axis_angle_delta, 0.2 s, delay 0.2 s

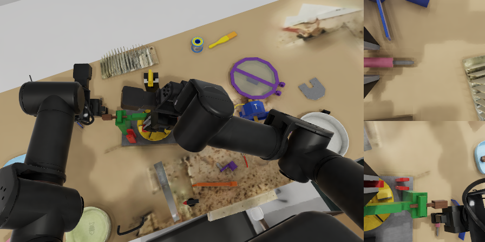R 433 30 149, 17 46 -87, 94 -34 1, 10. L 596 180 19, 24 -9 -97, -36 -93 0, 36. Camera 167 39 822, 33 -14 -93, -38 -92 0

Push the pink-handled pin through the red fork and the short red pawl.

right position: 0.0 0.0 0.0; gripper: 0.0
left gripper: 0.0
